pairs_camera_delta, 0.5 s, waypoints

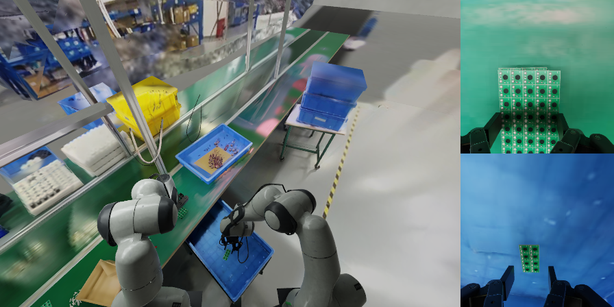R -9 613 1173, -21 91 35, 90 32 -29, 46. L -350 367 1210, -2 69 72, -56 59 -58, 72. Camera 1326, 1 -68 -73

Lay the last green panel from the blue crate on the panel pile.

R: position x=+3 y=+1 z=-2 rotation rx=+0.3 ry=+0.0 rz=-0.9 grip=+1 | L: position x=+2 y=-4 z=+2 rotation rx=+0.7 ry=+0.2 rz=-0.8 grip=-15
